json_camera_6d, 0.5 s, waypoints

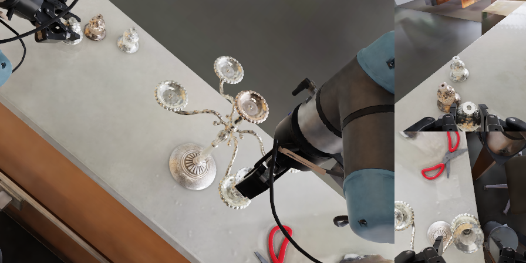R 90 66 696, -36 42 83, -65 53 -55, 68. L -256 -213 941, 44 24 86, 6 95 -30, 34. Camera 847, 36 -42 -83
{"right": {"position": [0.090, 0.066, 0.696], "rotation": [0.672, 0.736, -0.082, -0.648, 0.531, -0.547], "gripper": 0.068}, "left": {"position": [-0.256, -0.213, 0.941], "rotation": [0.896, -0.179, -0.407, 0.056, 0.953, -0.297], "gripper": 0.034}}

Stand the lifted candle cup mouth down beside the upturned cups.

{"right": {"position": [0.090, 0.066, 0.696], "rotation": [0.672, 0.736, -0.081, -0.647, 0.531, -0.547], "gripper": 0.068}, "left": {"position": [-0.274, -0.214, 0.952], "rotation": [0.903, -0.302, -0.305, 0.176, 0.908, -0.380], "gripper": 0.000}}
